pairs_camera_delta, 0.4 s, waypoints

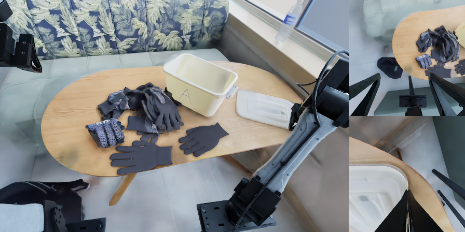R 488 49 724, -11 68 73, -29 68 -67, 2. L -340 -101 360, -16 23 96, 98 -5 18, 98. Camera 544, 8 -67 -74

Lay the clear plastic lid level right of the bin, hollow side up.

R: position x=+1 y=+0 z=-1 rotation rx=-0.4 ry=+0.3 rz=-0.3 grip=+20 | L: position x=+0 y=+0 z=+0
